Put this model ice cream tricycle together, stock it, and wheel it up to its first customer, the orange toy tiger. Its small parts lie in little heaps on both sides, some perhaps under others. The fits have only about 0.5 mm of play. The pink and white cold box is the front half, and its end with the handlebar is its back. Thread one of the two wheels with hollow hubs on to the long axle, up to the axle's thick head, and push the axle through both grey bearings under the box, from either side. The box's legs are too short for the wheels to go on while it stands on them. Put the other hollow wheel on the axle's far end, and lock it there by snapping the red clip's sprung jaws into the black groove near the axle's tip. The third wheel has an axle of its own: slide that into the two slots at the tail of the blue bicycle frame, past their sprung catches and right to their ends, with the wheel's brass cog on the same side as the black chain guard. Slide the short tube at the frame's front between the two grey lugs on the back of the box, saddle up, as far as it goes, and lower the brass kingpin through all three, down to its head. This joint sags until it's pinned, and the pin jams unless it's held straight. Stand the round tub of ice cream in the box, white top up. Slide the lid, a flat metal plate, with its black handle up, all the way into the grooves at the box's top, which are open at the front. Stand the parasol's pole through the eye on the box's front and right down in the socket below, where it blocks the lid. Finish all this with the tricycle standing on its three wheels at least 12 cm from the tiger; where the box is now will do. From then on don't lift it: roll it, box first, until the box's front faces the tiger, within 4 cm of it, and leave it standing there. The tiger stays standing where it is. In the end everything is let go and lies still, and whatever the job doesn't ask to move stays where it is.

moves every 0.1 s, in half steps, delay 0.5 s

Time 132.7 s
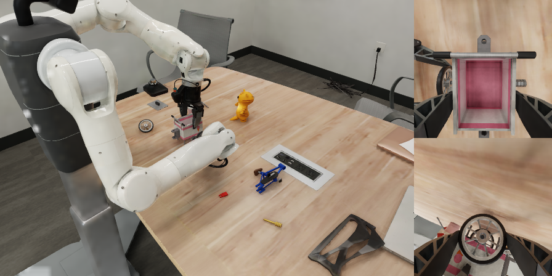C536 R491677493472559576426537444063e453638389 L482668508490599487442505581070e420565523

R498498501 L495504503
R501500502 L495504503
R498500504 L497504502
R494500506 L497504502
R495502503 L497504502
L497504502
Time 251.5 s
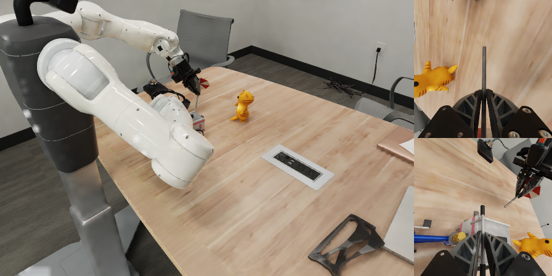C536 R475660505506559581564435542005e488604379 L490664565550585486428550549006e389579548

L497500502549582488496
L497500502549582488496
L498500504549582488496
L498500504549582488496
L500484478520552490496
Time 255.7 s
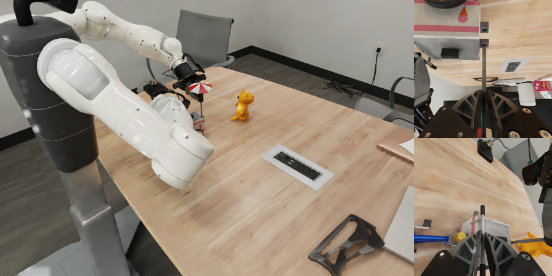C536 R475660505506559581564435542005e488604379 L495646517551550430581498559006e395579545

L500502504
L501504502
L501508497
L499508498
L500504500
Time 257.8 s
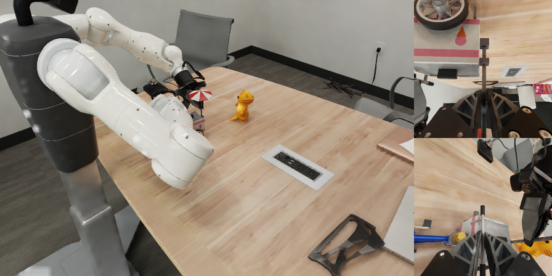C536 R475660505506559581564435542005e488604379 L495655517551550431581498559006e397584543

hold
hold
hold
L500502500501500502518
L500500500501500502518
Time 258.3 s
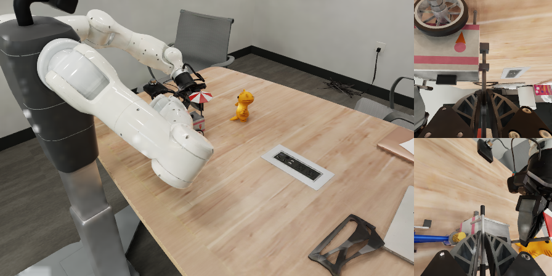C536 R475660505506559581564435542005e488604379 L495656517551550431581498559006e398585543

L500500500501500502513
hold
hold
hold
hold
L484486520
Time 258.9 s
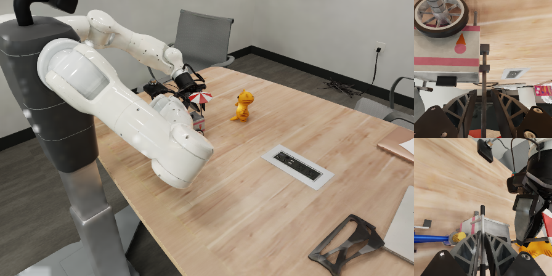C536 R475660505506559581564435542005e488604379 L495657517551551431581499559021e398585543

L469472541
L477478538
R510498508 L473486536
R520498513 L459490543
R525498517 L453488561
R540498529 L475492535
R555498538 L494496513
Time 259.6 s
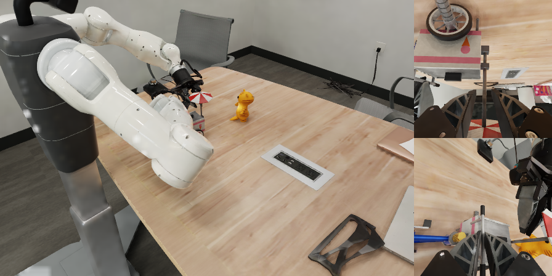C536 R475660505506559581564435542005e488604379 L491654522551551431581499559022e395583545

R538498526
R538498526
R549498535
R553498538
R553498538
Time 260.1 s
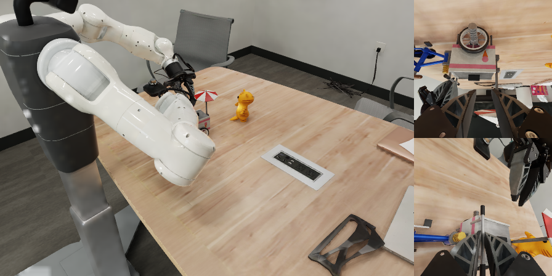C536 R482660510506559580563435542005e489604382 L483652531551552431581499559022e389581547

R554498539
R548498534
R540498529e498514527
R533498526e499514524
R528498522
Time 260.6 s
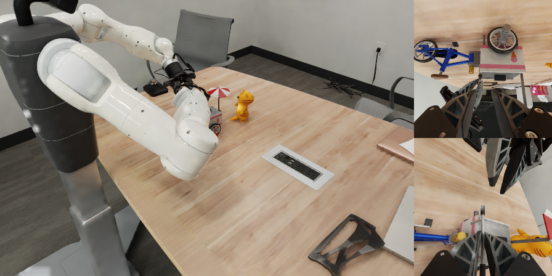C536 R494660517507559580564435542005e491606389 L483652531551551431581499559022e389581547

R522498519
R513498513
R511498510
R509498511
R509498511
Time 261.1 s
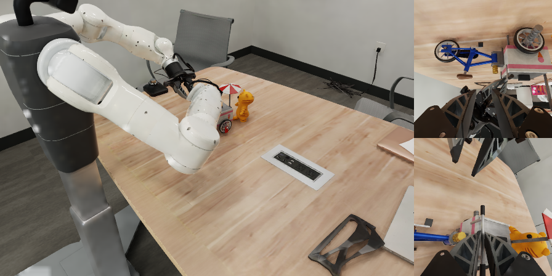C536 R505660525507559580564436542005e492608396 L483651531551551431581499559022e389581547

R508498509
R508498509
R506498510
R506498510
R504498507
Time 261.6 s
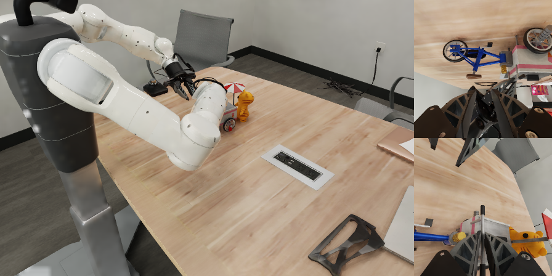C536 R509660527507559580564436542005e492609399 L483651531551551431581499559022e389581547

R499498503
R497498502
R497498502
R497498502
R497498502
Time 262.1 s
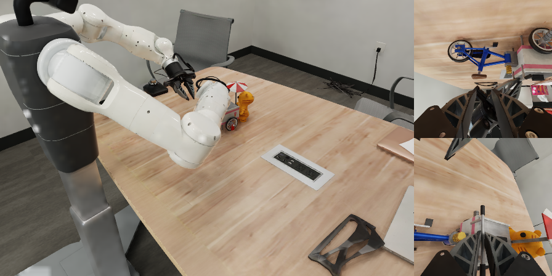C536 R511660529507559580564436542005e493609401 L483651531551551431581499559022e389581547

R497498502
R497498502
R497498502
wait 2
R499498503500500500520
R499498503500500500520
R499496503502500499514
R504494502
R504494502
R501496502
hold
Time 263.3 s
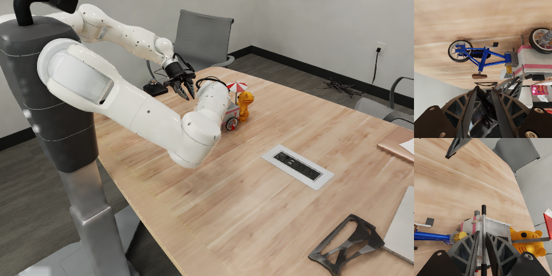C536 R511660529507560580564436543009e493609401 L483651531551551431581499559022e389581547

R500484481
R496470460
R498444452
R493424455
R495410458
R496406460
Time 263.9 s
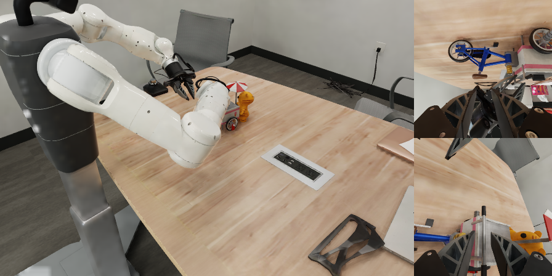C536 R511660529507559580563435542022e493609401 L483651531551551431581499559022e389581547

R498444478
R500480496
hold
hold
hold
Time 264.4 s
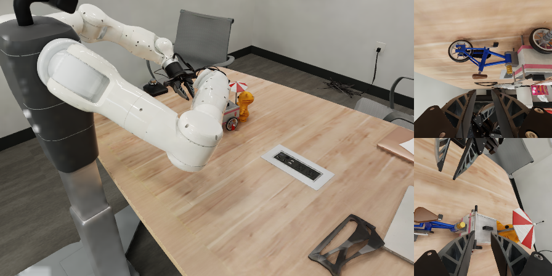C536 R510643517507560580564436542022e494600388 L483651531551551431581499559022e389581547

hold
hold
hold
hold
hold
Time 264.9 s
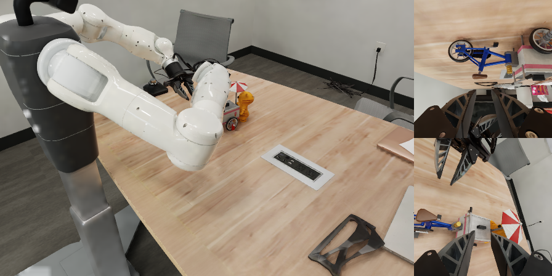C536 R510638515507559580563435542022e494597386 L483651531551551431581499559022e389581547

hold
hold
hold
hold
hold
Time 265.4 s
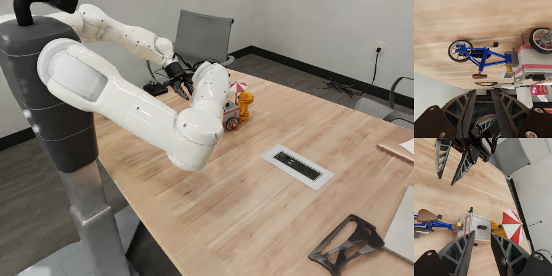C536 R510638515507559580563435542022e494597386 L483651531551551431581499559022e389581547

done
